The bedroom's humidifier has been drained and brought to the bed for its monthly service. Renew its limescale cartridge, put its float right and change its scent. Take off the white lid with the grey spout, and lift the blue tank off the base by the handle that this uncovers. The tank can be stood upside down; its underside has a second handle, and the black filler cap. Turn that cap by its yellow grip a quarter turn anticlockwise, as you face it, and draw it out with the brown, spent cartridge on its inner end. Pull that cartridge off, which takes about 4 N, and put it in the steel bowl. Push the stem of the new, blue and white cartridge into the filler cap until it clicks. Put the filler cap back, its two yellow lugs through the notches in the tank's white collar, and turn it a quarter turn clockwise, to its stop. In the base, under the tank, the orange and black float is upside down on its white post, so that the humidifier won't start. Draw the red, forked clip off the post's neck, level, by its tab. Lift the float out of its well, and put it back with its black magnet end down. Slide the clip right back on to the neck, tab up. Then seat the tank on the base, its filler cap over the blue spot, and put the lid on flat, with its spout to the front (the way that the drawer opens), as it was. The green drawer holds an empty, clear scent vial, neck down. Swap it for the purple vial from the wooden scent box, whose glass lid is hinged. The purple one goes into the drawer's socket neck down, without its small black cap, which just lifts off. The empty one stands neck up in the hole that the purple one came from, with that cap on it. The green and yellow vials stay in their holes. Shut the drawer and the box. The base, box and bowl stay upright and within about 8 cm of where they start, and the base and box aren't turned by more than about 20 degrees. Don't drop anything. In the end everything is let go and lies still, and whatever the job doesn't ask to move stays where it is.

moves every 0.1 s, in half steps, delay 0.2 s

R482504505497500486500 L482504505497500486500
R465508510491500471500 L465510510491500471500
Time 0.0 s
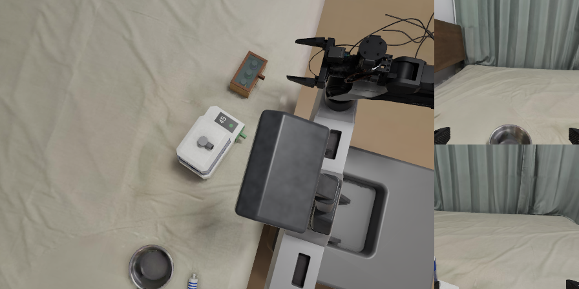C579 R544696347407528526525495597094 L499697187407527526526496596094

R435510520485500451500 L435512520486500450500
R416514526482500439500 L416514526482502439500
R405516527479500434500 L403516526480500431500
R400518530479500429500 L395520528479500425500
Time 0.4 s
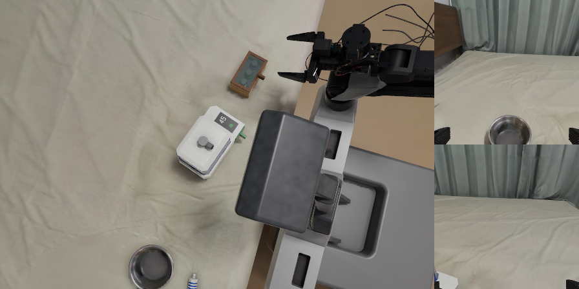C579 R534695350416549524525496597094 L490696190415547524525496597094

R415518512481500440500 L411526538478502427500
R433522494482498451500 L430532543480504431500
R442526441483496457495 L465544565481510433488
R446526406483500461495 L493552575481510437488
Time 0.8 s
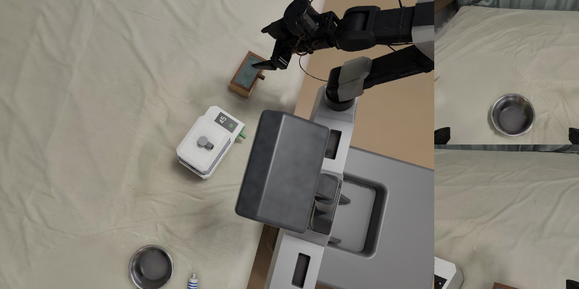C579 R519697353440578517525499597094 L475697194440578517523497597094

R443526367483498466491 L514556584481512437482
R446530356485502465493 L517556584481510437488
R447532358487504464491 L516548562484508450488
R447532367490510465494 L515540540486506462493
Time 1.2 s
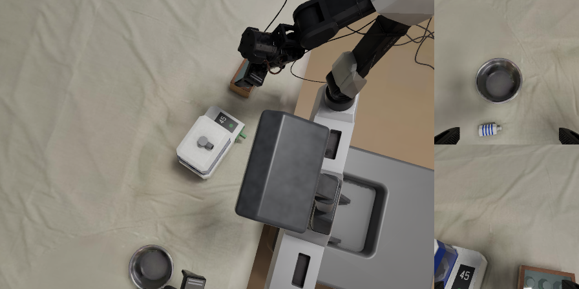C579 R509700334460591511535504593085 L476705208476597508525498597073

R448534371491514466491 L514522513491502480500
R447534370489512467493 L510508501496500493500
R449534370487512468491 L507502496
R451534374488512470494 L506500499
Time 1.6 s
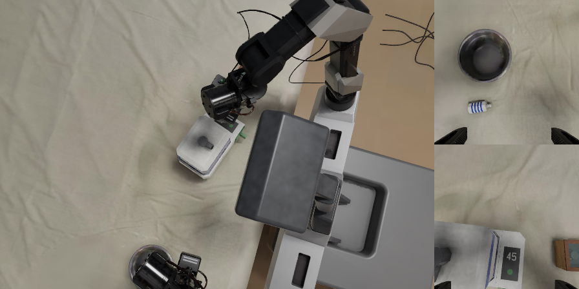C579 R499704310481598505547505588074 L478710212492600502526500596067

R471530411493508474494 L504500500
R492526445499506478500 L504502498
R504514477501502486500
R500506488
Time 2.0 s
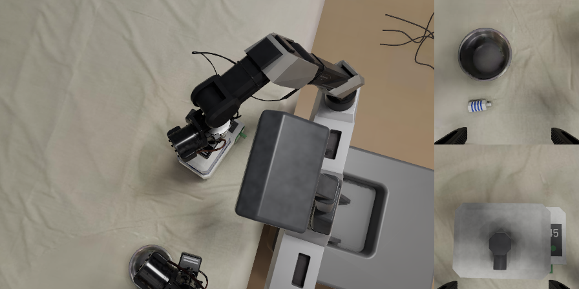C579 R493708293498600501555501583067 L478709212492600502526500596067

R503502496
hold
hold
hold
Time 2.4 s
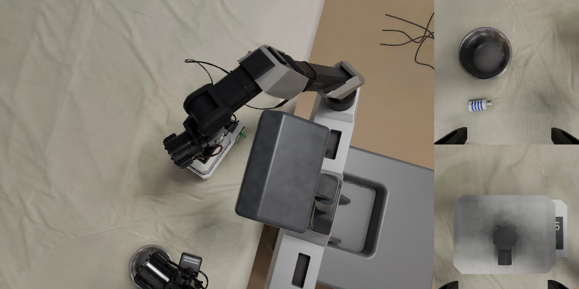C579 R493708292499600501555500583066 L478710212492600502526500596067

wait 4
R487522514502502499488
R475542525502502499488
R470560533503502496482
R472564532503504496488
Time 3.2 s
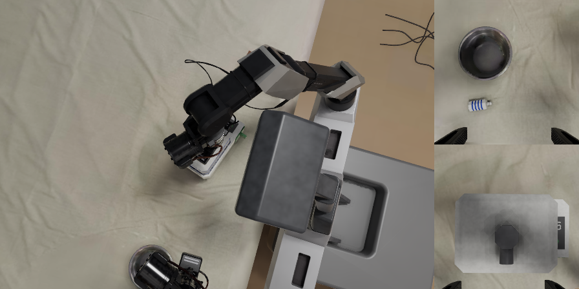C579 R491711293499600500554501584056 L478710212492600502526500596067

R486564519503502496493
R499562510
R501534502500500500500
R496510500
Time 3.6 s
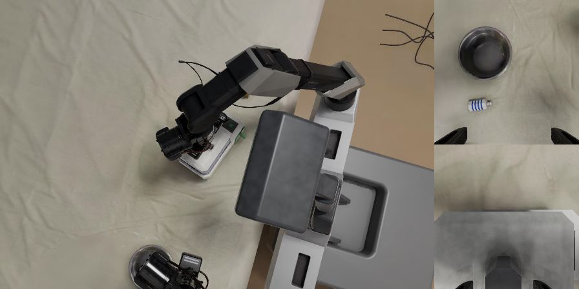C579 R488722296501600501555499584044 L478710212492600502526500596067

R494498501
R494498501
R499502503500500500468
R499504503500500500468
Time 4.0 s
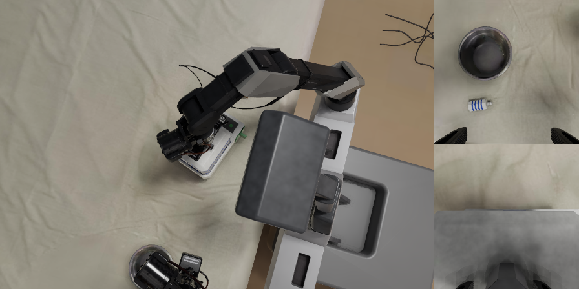C579 R487723295500600500555500584044 L478710212492600502526500596067

R499504503500500500481
R499502503500500500488
R499502503500500500488
R499502503500500500488
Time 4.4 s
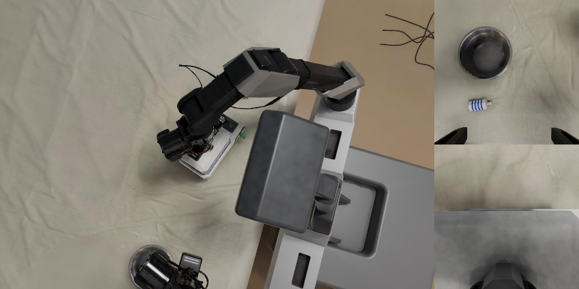C579 R487723296500600500555500584026 L478710212492600502526500596067

R499502503
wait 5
R496484500501502502490
R495468498499502503490
R496458500
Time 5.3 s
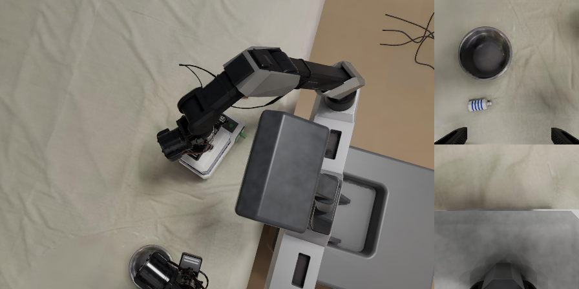C579 R487723296500600500555500584026 L478710212492600502526500596067

R498454505
R507462526
R512470543500500500490
R519468588502502499490
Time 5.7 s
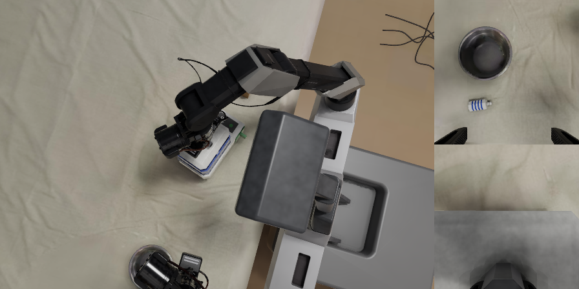C579 R487717298500600500555500584026 L478710212492600502526500596067

R522462618
R519468642501508502490
R515478647500510504490
R506516640499508503490
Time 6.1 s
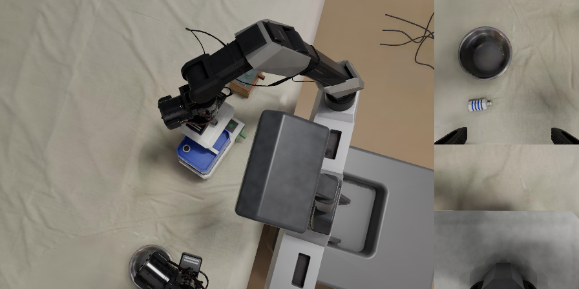C579 R491714318502600501554498584026 L478710212492600502526500596067

R501544634500506500490
R488578611
R482602592500504496490
R479622566
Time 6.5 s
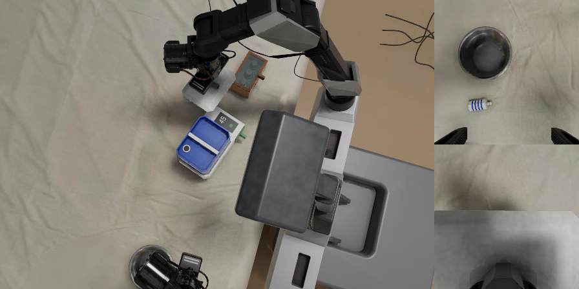C579 R490721343500600501556499583026 L478710212492600502526500596067

R479634553
R486638533
R494640519498500496490
R501614502
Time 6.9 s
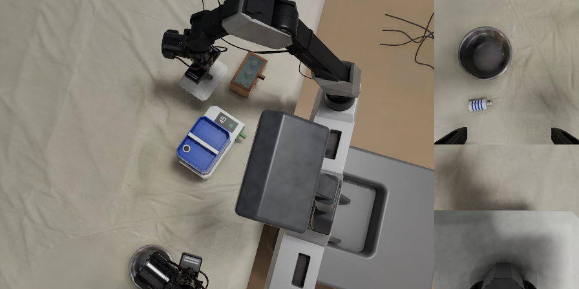C579 R485745355501600501556499583026 L478710212492600502526500596067

R501586497499498498490
R494552494
R493532495499498503490
R495512496499500503519
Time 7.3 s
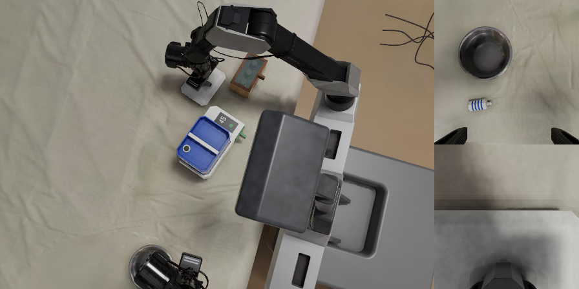C579 R485763356502600500555499583026 L478710212492600502526500596067

R494502497499500503519
R497500495500500500514
R497498495
R497498495
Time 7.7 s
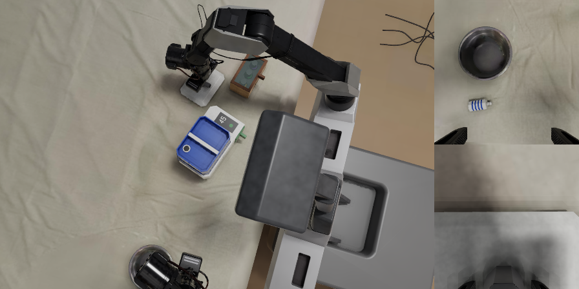C579 R484764356500600500554500584043 L478710212492600502526500596067

R499498494
R497498495
R497498495
R498498496
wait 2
R497470499
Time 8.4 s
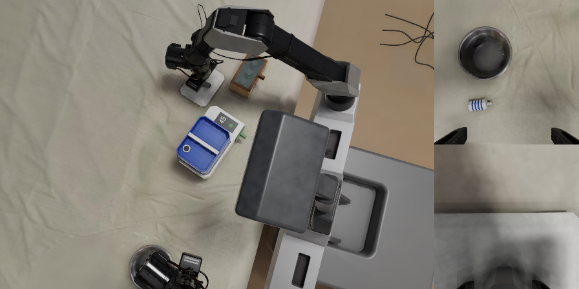C579 R484764356500600500555500584043 L478710212492600502526500596067

R494440501501500502500
R486394496502500508500
R484366493501500511500
R490356465500498509500
R496358443499498507500
